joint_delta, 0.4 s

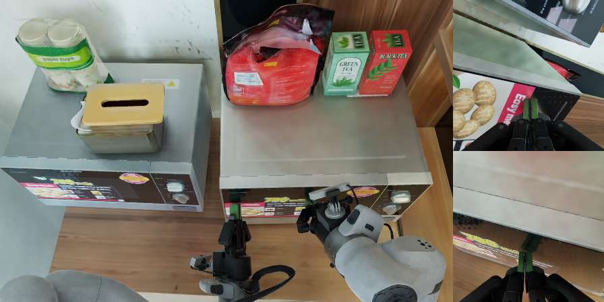R joints 15 30 8 -102 -95 200 75, 600 219 229, 48 61 -63, 79 -62 0, 0. L joints 93 73 -49 -155 -134 72 129, 500 371 197, 79 51 35, -50 19 84, 0. Camera 236 157 1122, 37 31 -88, 55 -83 -6

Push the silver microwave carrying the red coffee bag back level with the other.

R546533452572489495545501 L503499482543480524483501
